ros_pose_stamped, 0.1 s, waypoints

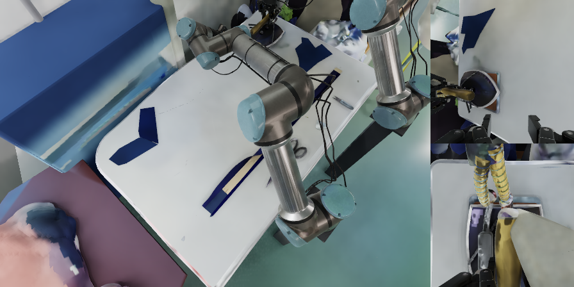R 778 -310 114, 0 0 -100, -100 -2 0, 36. L 764 34 206, 1 -67 -74, -2 74 -67, 51. Camera 125 715 1107, 32 -29 -90, -73 -69 -4
right_pose: {position: {x: 0.7785, y: -0.3096, z: 0.1140}, orientation: {x: 0.714, y: -0.700, z: 0.001, w: 0.002}}
right_gripper: {position: 0.0362}
left_pose: {position: {x: 0.7638, y: 0.0337, z: 0.2064}, orientation: {x: -0.009, y: 0.933, z: -0.360, w: 0.001}}
left_gripper: {position: 0.0508}

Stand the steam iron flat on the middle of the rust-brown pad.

right_pose: {position: {x: 0.7793, y: -0.3106, z: 0.1142}, orientation: {x: 0.711, y: -0.703, z: 0.001, w: 0.002}}
right_gripper: {position: 0.0747}
left_gripper: {position: 0.0500}
